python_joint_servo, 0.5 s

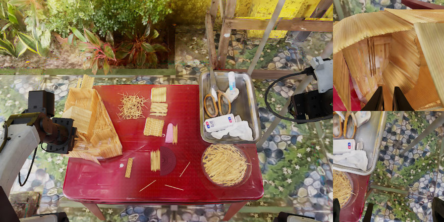R joints -9 76 93 -80 -5 -21, 281 -342 294, 46 2 -89, 20 -98 8, 92. L joints 6 79 50 -45 10 -80, 279 308 87, 28 -15 -95, 95 -9 29, 12. Camera -52 14 856, 49 0 -87, 0 -100 0
right.servo_j([-0.165, 1.330, 1.627, -1.401, -0.095, -0.359])
right.gripper.move(0.092)
left.servo_j([0.098, 1.377, 0.872, -0.791, 0.175, -1.388])
left.gripper.move(0.012)

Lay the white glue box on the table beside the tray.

right.servo_j([0.051, 1.519, 1.486, -1.236, -0.090, -0.884])
right.gripper.move(0.078)
left.servo_j([0.111, 1.426, 1.213, -1.267, 0.079, -1.165])
